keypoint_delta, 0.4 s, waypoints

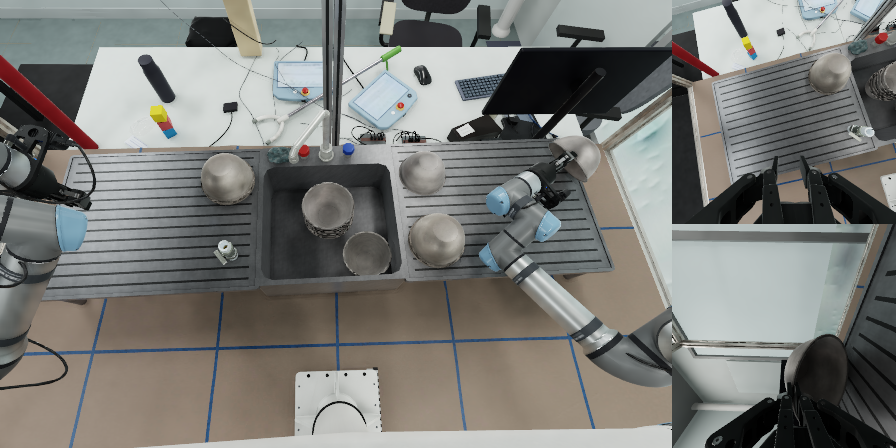R 754 865 584, 85 0 53, 0 100 0, 8. L -581 704 332, -3 99 11, 98 5 -21, 35. Camera 1186, 2 93 37, 100 -2 0

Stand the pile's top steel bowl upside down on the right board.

R489481493506528504485581491 L500500500505500499496500501
